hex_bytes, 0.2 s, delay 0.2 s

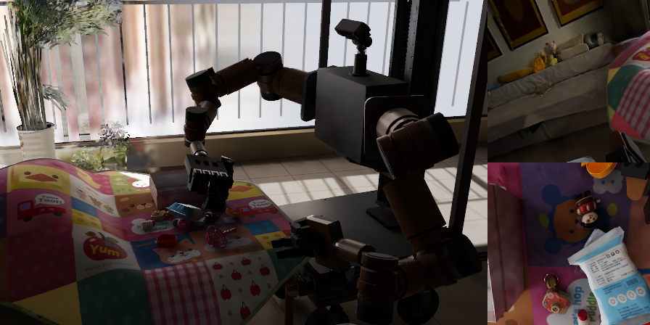R -95 766 1660, 1 100 -3, 35 2 93, 23, tips -93 -68 154, -106 -122 136, -67 -119 132, -37 -90 43, -19 -109 35. L 103 743 1212, -85 40 -33, -47 -31 83, 151, tips -94 46 167, -184 208 114, -159 232 111, -37 91 42, -19 109 34. Camera 843, 0 34 94, 100 0 0

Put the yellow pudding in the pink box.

72889171B7137358D9DE2800800800800800800800800800800800800800800800800800800800800800000800800800800800800800800800800800800800800800
